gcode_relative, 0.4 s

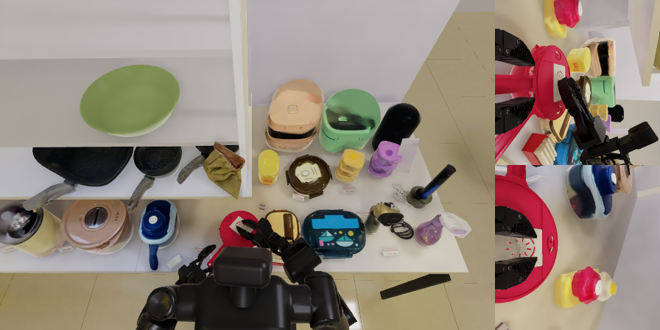R 345 24 121, 55 70 -46, 79 -62 0, 27. L 232 120 116, 76 -61 -21, -62 -78 0, 46. Camera -126 -30 1321, 55 2 -83, 2 -100 -2

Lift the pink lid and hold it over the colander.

T1 G91 G1 X-0.3 Y-0.3 Z-1.8 A-0.2 B0.2 C0.1 S0.0
T2 G91 G1 X0.5 Y-1.2 Z-10.3 A0.0 B0.0 C0.0 S43.5
